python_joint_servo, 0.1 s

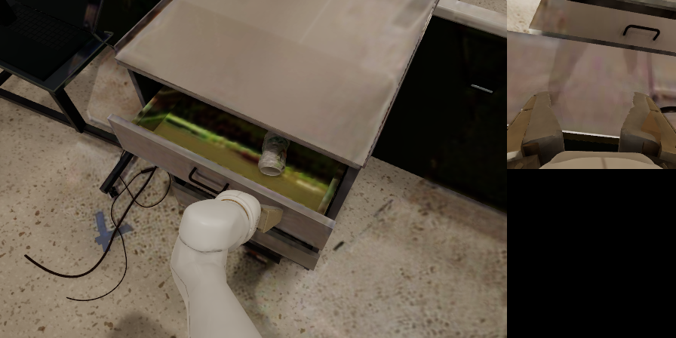R joints 3 12 38 120 -71 34 -91, 570 -82 624, 64 -2 -77, -8 99 -9, 87. Camera 279 -222 1330, 45 23 -86, 45 -89 0
arm.servo_j([0.051, 0.207, 0.665, 2.086, -1.243, 0.601, -1.595])
arm.gripper.move(0.087)

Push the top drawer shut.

arm.servo_j([0.066, 0.233, 0.635, 2.045, -1.240, 0.599, -1.626])
arm.gripper.move(0.088)
